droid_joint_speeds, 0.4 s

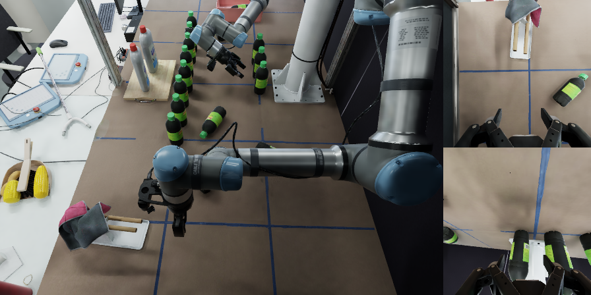R joints 31 -36 72 -110 163 52, 292 27 108, -78 19 -59, -15 -98 -11, 88. L joints -91 -91 -88 -93 -135 1, 505 852 214, 2 2 -100, -2 -100 -2, 88. Camera 381 1143 993, 2 -58 -81, -100 -2 0

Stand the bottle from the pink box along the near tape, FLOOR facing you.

[0.18, -0.38, 0.44, -0.30, -0.39, 0.63, 0.00, 0.00, 0.00, 0.00, 0.00, 0.00, 0.00, 0.00]
